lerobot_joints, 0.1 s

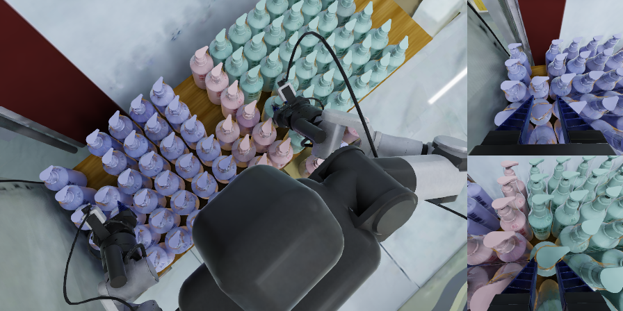R joints 32 -52 7 -135 -3 47 -38, 274 -364 194, 69 -11 -72, -15 -99 1, 33. L joints 12 23 -3 -139 16 66 81, 372 230 259, 76 -12 -64, -16 -99 0, 50. Camera 119 -17 1230, 12 -12 -99, -69 -72 0
{"right_j1.pos": 32.1, "right_j2.pos": -51.8, "right_j3.pos": 7.5, "right_j4.pos": -134.8, "right_j5.pos": -3.1, "right_j6.pos": 46.8, "right_j7.pos": -38.0, "right_grip.pos": 32, "left_j1.pos": 12.0, "left_j2.pos": 22.9, "left_j3.pos": -3.1, "left_j4.pos": -138.5, "left_j5.pos": 15.6, "left_j6.pos": 65.5, "left_j7.pos": 81.1, "left_grip.pos": 48}

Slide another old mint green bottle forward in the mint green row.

{"right_j1.pos": 36.7, "right_j2.pos": -50.6, "right_j3.pos": 6.8, "right_j4.pos": -136.1, "right_j5.pos": -0.6, "right_j6.pos": 43.9, "right_j7.pos": -37.7, "right_grip.pos": 0, "left_j1.pos": 12.0, "left_j2.pos": 22.9, "left_j3.pos": -3.1, "left_j4.pos": -138.5, "left_j5.pos": 15.6, "left_j6.pos": 65.5, "left_j7.pos": 81.1, "left_grip.pos": 49}
